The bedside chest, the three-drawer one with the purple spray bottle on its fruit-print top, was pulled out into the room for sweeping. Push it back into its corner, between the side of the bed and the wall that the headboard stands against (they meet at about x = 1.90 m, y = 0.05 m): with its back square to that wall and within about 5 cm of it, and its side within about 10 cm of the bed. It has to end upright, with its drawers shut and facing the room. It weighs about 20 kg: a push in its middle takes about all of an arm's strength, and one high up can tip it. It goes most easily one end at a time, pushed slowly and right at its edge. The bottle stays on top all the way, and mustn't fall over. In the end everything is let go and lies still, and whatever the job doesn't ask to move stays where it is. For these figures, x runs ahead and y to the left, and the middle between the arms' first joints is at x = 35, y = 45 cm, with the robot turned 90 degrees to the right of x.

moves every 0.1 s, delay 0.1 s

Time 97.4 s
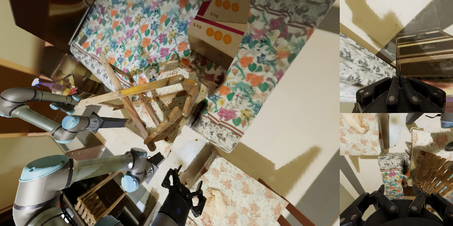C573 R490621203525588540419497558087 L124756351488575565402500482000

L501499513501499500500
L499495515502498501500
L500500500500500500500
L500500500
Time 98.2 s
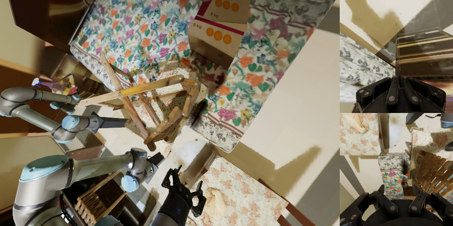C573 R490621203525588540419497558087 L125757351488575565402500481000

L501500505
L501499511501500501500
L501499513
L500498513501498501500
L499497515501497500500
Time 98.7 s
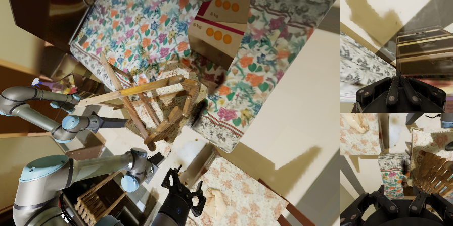C573 R490621203525588540419497558087 L125756354487575565402500481000

L499495517
L500500500500500500500
L500500500
L500501490
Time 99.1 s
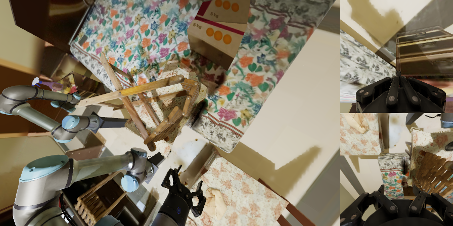C573 R490621203525588540419497558087 L125757355487575565402500479000

L500500495
L500501496
hold
hold
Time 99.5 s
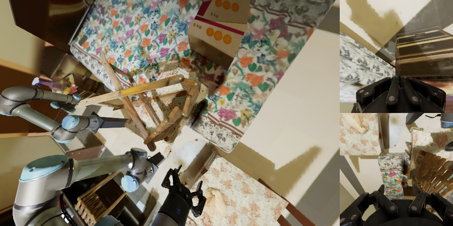C573 R490621203525588540419497558087 L125756353487575565402500480000

L501500505500499500500
L501499511501498500500
L502499514
L500499514501498500500
L500497515500498500500
L498495516501497500500
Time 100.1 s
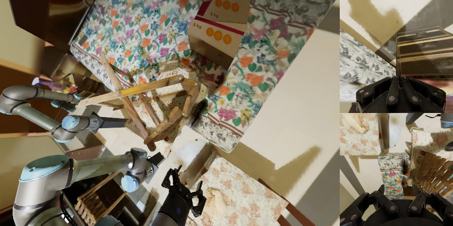C573 R490621203525588540419497558087 L126757356485575565403500478000

L500500500500500500500
L500500500
L500500491
L500499493
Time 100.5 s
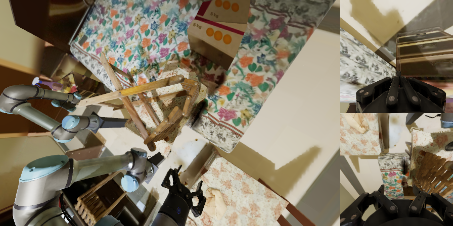C573 R490621203525588540419497558087 L126757356485575564403501477000

L500499497
hold
hold
L500498507501500501500
L501496512
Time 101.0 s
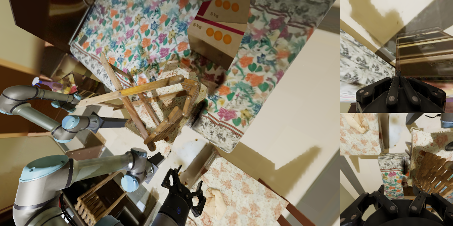C573 R490621203525588540419497558087 L126757355485575565403501477000

L502496515
L501497514500499500500
L499495516501498500500
L497492517501497501500
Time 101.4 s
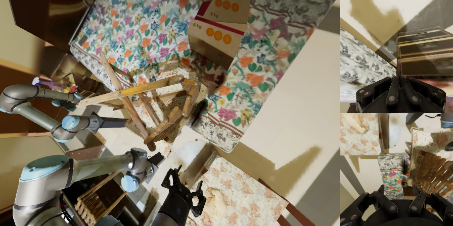C573 R490621203525588540419497558087 L127757358485575564403500477000

L500500500500500500500
L500500500
L500499489
L500500493
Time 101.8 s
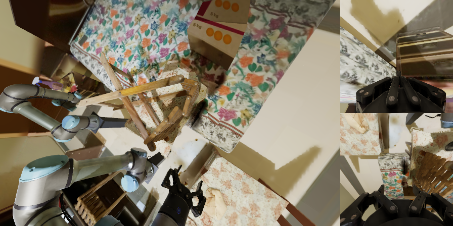C573 R490621203525588540419497558087 L127757358485575564403501476000

L500501497
hold
L500499506500499500500
L500498512501498500500
